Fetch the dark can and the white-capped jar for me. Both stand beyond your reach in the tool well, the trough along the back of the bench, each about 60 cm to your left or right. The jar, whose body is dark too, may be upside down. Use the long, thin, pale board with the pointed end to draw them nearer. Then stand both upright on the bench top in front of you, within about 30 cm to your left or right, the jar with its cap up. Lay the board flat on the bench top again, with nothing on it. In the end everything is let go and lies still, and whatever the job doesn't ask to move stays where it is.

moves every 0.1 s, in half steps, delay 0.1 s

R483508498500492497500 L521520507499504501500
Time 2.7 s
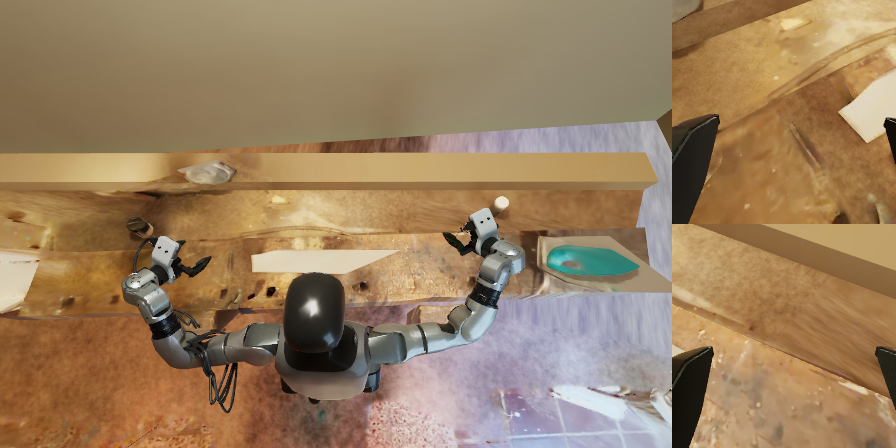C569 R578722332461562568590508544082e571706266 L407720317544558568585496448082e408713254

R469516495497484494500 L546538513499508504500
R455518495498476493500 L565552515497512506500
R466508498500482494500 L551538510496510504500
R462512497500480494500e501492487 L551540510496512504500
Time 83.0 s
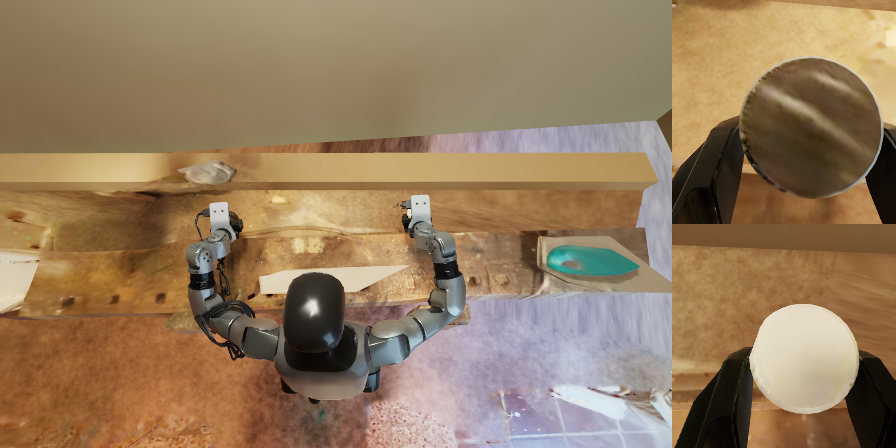C569 R551744348497574567600499505039e565715280 L422747346498573568600501502052e415725279

R457494467501476501490 L564496473501530496490
R452494463501474501490 L566498466500532497490
R460496467501478501490 L554502469499526499490e485486478
R460496467503476500490 L559500470499528499490e485480481
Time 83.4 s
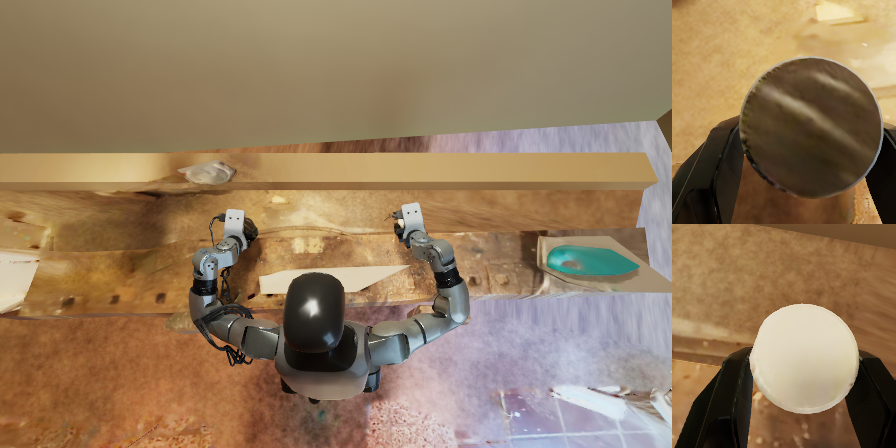C569 R544744341487574566598500519039e566715276 L433746341511573568599501483052e414725277

R454496464501474501490 L566502469500532497490
R461496468501478501490 L563504472500528494490
R463498470501478501490 L559502470500528497490
R462500467501478501490 L563502466498530496490e493486493
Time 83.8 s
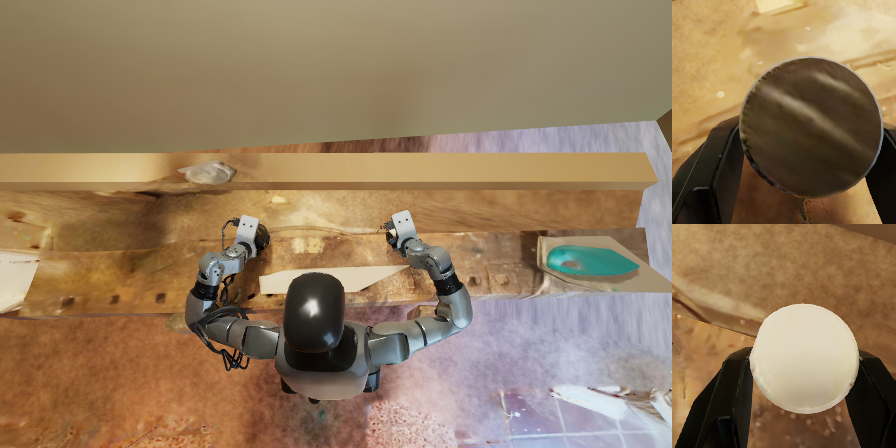C569 R538743337479573565595500531039e567715274 L442746337521572566595501469052e413723275

R470500474500482500490 L553504470497526497490e491482492
R474504478500486500490e507494487 L552508472497524497490
R477508478500486500490e505496486 L556510473498524496490
R481516482500490503490 L548514476498522496490
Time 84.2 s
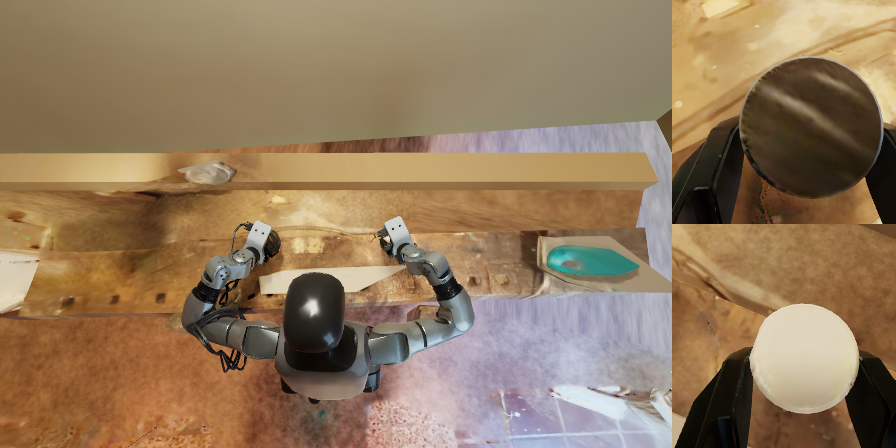C569 R533743332472573562591500541039e568715272 L451746332531572562588502453052e412721274

R486518489500492503490 L534520482497516497490
R497518500 L513526493499506499490e501508493
R500520503 L501532499e500510489
R503516503 L497520503
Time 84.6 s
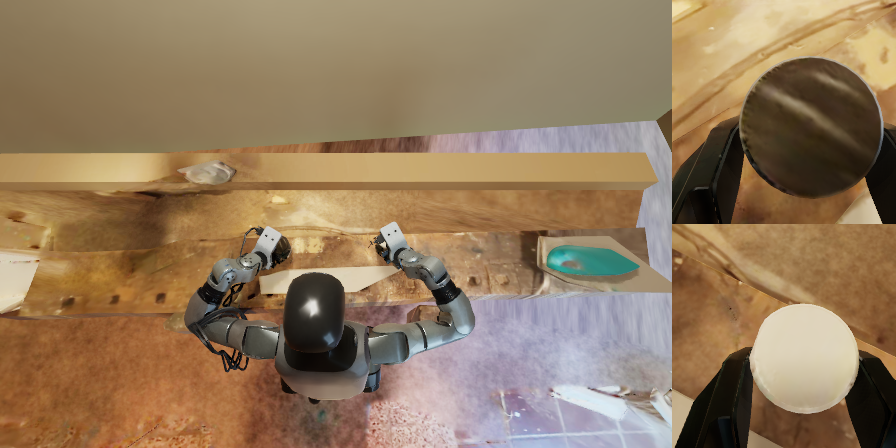C569 R530747329468573560589501546039e568716270 L457750328538573557583500445052e412723274

R503508503 L499508504
R503504503500502500523 L497504503499498499523
R501504501500502500523 L496504502499498499523
R501504501500502500516 L496504502499498499517
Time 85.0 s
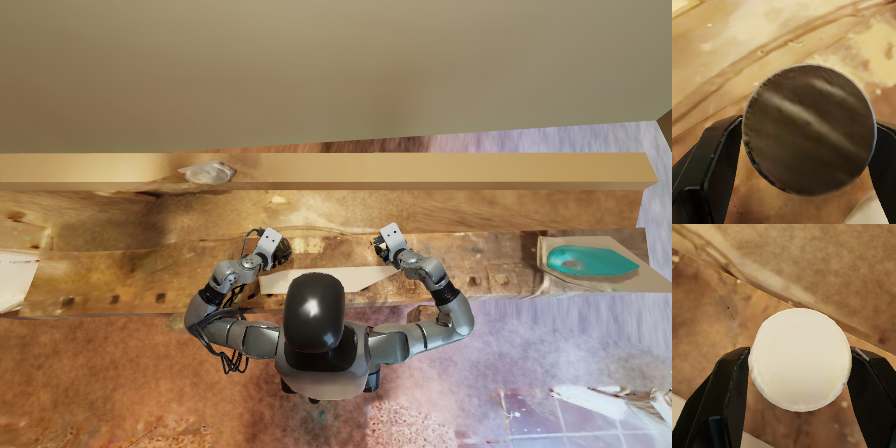C569 R530747330468573560589501546059e568717270 L457750329538572558583500445072e412723273

R503504500 L496506502
R503504500 L497504503
R503504500 L496502502
L497502500
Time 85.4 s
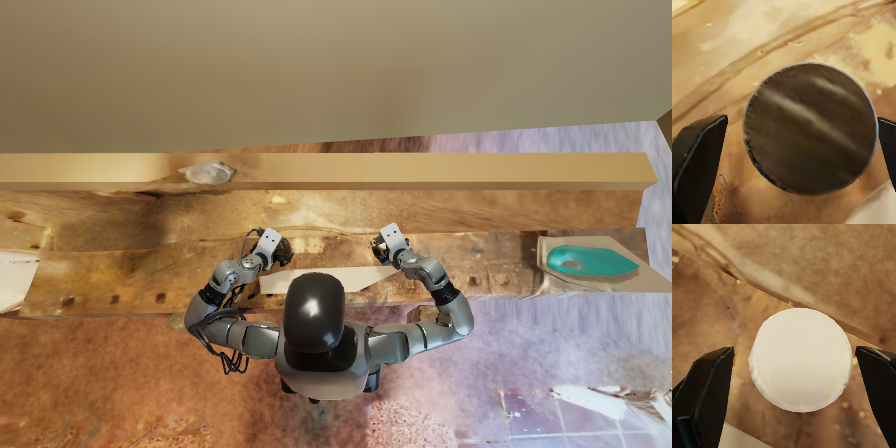C569 R530747330468573561589501546061e569716269 L457751329538572558584500445074e412723272

R514470477500500500520 L485470478500500500509
R523438456500500500520 L472438460500500500509
R525410439501498501512 L469410443500502500505
R518398437 L472400443504506496500e485352397
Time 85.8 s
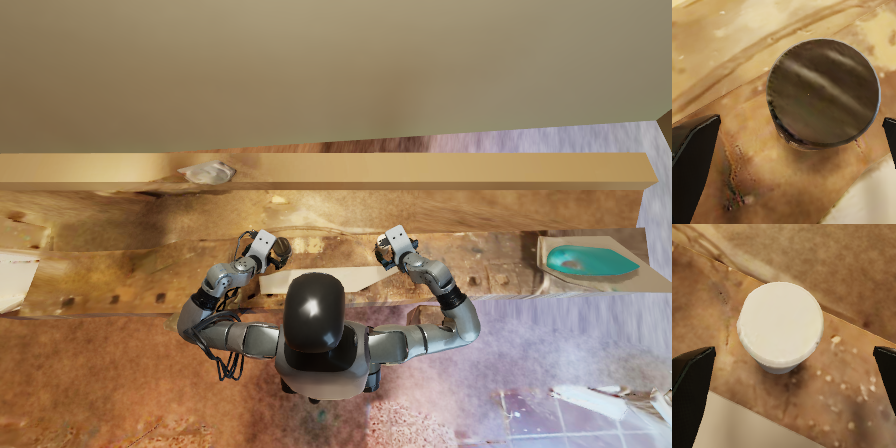C569 R535741324471574560590500544080e570710264 L449746321534576555586498449081e410715266

R508426460504496504500e506418442 L504402479515508495500
R490446493510494504500 L522400521532506489500
R480464512512496508500 L519432524525506497500e504474490
R493486504 L516460515516502498500
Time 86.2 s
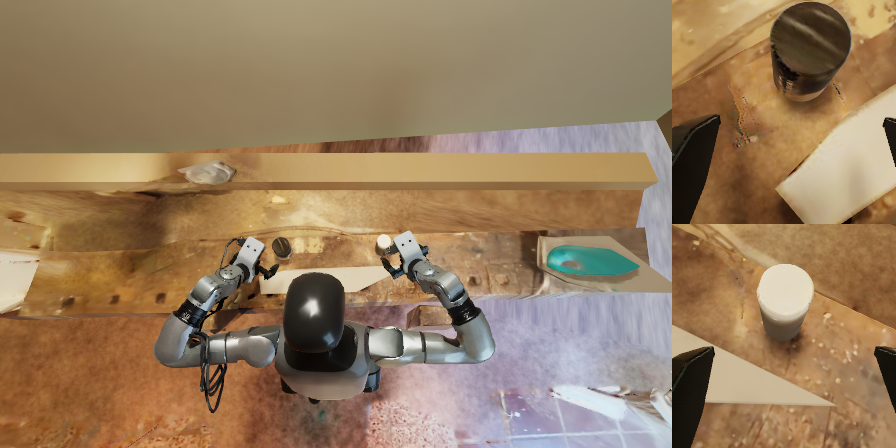C569 R537732319469573561589499545081e572700256 L449737318537574556584499446081e409699256

R497496500 L507480507507500498500
R497496500e502508504 L506490503e499508501
Re502508504 L506486506e497516503
Re502508504 L501496501e496518504
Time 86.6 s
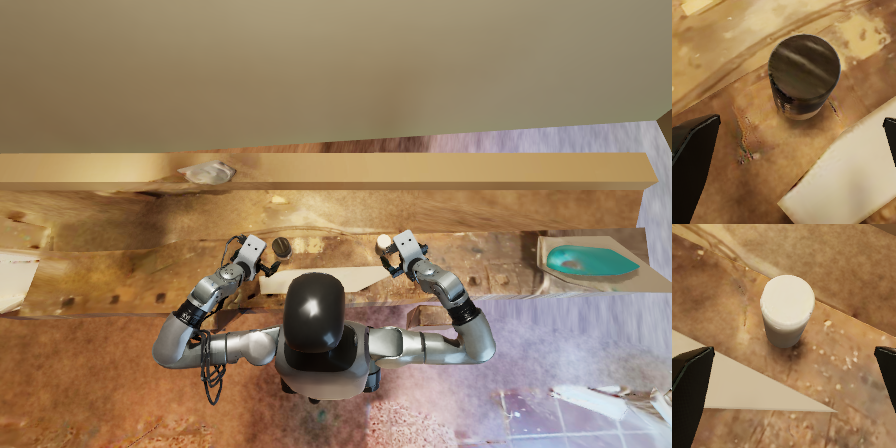C569 R536732319469573561589500545081e571699256 L450734319538571559583501445081e409697256

Re502508504 L500504497e496516504
Re502508504 Le496516504
Re502508504 Le496518504
Re502508504 Le496518504
